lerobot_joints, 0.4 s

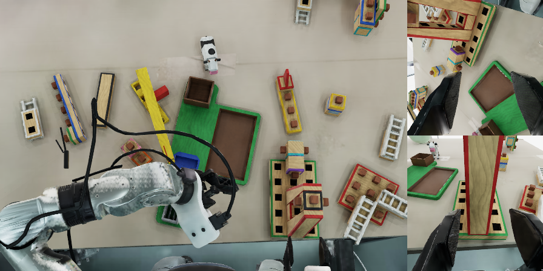R joints 68 -25 12 -46 11 -21 -9, 135 -181 90, 97 -4 -24, -4 -100 1, 52. L joints -95 61 -74 -28 -16 0 -50, 212 -29 156, 2 -63 -78, -31 74 -60, 51. Camera 78 5 928, 31 -1 -95, -2 -100 0
{"right_j1.pos": 68.2, "right_j2.pos": -24.6, "right_j3.pos": 11.9, "right_j4.pos": -45.6, "right_j5.pos": 10.7, "right_j6.pos": -20.5, "right_j7.pos": -9.2, "right_grip.pos": 64, "left_j1.pos": -94.6, "left_j2.pos": 61.4, "left_j3.pos": -74.4, "left_j4.pos": -27.6, "left_j5.pos": -16.1, "left_j6.pos": 0.5, "left_j7.pos": -50.2, "left_grip.pos": 63}

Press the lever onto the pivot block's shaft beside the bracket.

{"right_j1.pos": 76.5, "right_j2.pos": -26.3, "right_j3.pos": 10.0, "right_j4.pos": -42.5, "right_j5.pos": 12.9, "right_j6.pos": -31.5, "right_j7.pos": -6.0, "right_grip.pos": 65, "left_j1.pos": -89.3, "left_j2.pos": 62.5, "left_j3.pos": -70.5, "left_j4.pos": -28.7, "left_j5.pos": -24.7, "left_j6.pos": 9.6, "left_j7.pos": -37.5, "left_grip.pos": 63}
